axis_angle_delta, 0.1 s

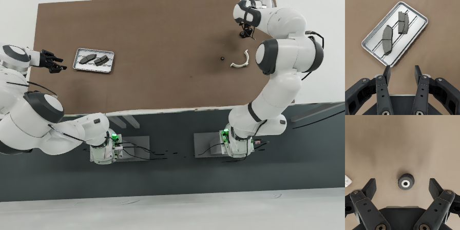R 605 -478 50, 1 1 -100, 100 7 1, 87. L 388 570 148, 24 -44 -86, -88 -47 0, 50. Camera -177 -17 1162, 24 0 -97, -5 -100 -1

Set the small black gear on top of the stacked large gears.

right position: -4.4 3.4 1.0; rotation: -0.05 0.89 -0.45 1.1; gripper: 8.8
left gripper: 5.0
